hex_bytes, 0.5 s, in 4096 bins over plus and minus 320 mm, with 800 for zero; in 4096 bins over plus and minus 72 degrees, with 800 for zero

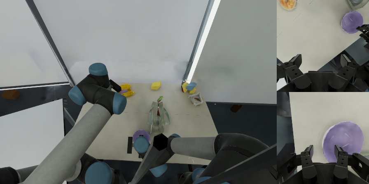R 13 892 314, 1 96 29, 4 -29 95, 48. L -180 624 445, -1 100 -1, 71 -1 -70, 85. Camera 979, 0 73 68, 100 0 0

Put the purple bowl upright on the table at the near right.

7FF7FA8BE7FD8028007EB800800800800800800005
